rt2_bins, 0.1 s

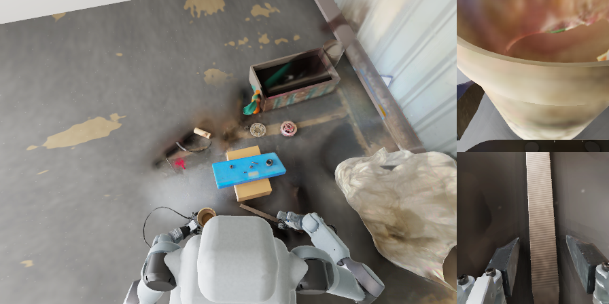R 247 -244 14, 17 45 -88, 93 -37 0, 47. L 242 149 36, 51 -74 -43, -82 -57 0, 101. Camera 21 14 1561, 39 2 -92, 3 -100 -1

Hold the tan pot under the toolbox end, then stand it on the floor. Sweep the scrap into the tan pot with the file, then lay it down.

0 128 128 128 128 128 128 253 128 128 128 127 128 128 103
